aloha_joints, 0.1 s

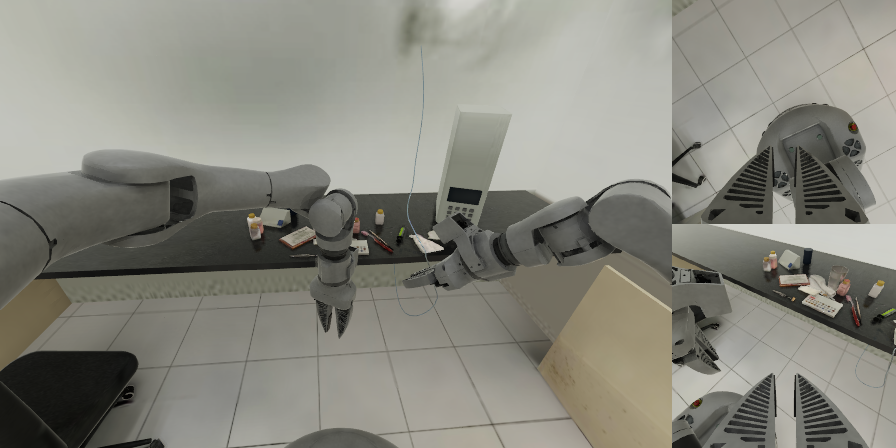R joints -53 -58 -7 -128 73 -76 -2, 389 -154 202, 51 43 -75, 65 -76 0, 25. L joints -14 21 101 -74 -153 59 61, 342 34 78, 0 0 -100, -43 -90 0, 29. Base. Camera -116 26 650, 86 1 -50, 2 -100 1
[-0.252, 0.364, 1.769, -1.284, -2.679, 1.027, 1.069, 0.24, -0.917, -1.006, -0.130, -2.239, 1.272, -1.329, -0.028, 0.20, 0.000, 0.000, 0.000]

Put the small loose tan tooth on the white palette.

[-0.252, 0.364, 1.769, -1.284, -2.679, 1.027, 1.069, 0.24, -0.917, -1.006, -0.130, -2.239, 1.272, -1.329, -0.028, 0.21, 0.010, 0.000, 0.000]
